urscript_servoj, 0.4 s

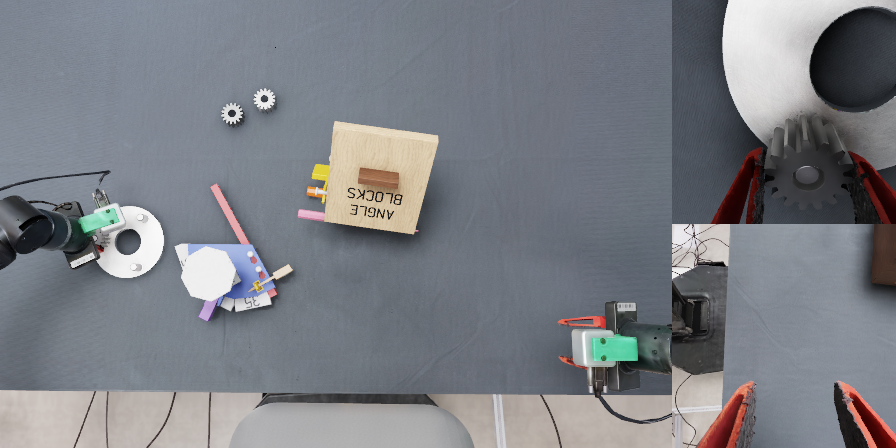R joints 46 79 -31 25 -66 -44, 195 -313 262, 2 56 -83, 100 -3 0, 39. L joints -17 113 -78 16 69 28, 372 462 32, 0 1 -100, -92 -40 0, 42. Camera 279 0 995, 11 1 -99, -2 -100 -1
servoj([0.8001, 1.3848, -0.5471, 0.4420, -1.1605, -0.7608]) # right
rq_move(153) # right
servoj([-0.2931, 1.9696, -1.3627, 0.2830, 1.2066, 0.4855]) # left
rq_move(146) # left

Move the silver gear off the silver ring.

rq_move(151) # right
servoj([-0.3033, 1.9617, -1.3536, 0.2754, 1.2095, 0.4774]) # left
rq_move(255) # left
